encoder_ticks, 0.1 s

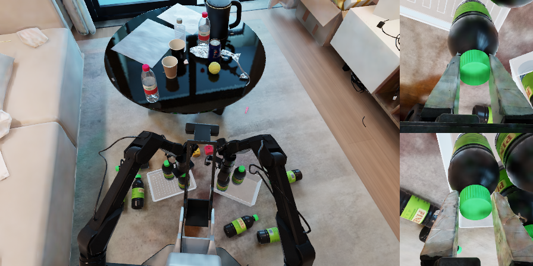R joints 33 117 -95 23 -25 -43, 365 -125 184, -1 -1 -100, 90 -43 -1, 30. L joints -37 122 -101 24 30 -66, 362 86 182, -1 2 -100, 66 -75 -2, 30. Camera -80 -4 1309, 53 2 -85, 6 -100 2
2421,3374,963,2312,1758,1560,30,1625,3437,898,2320,2391,1300,30

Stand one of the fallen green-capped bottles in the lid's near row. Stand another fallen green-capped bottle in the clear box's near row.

2425,3369,971,2301,1760,1559,19,1622,3431,900,2300,2389,1303,19
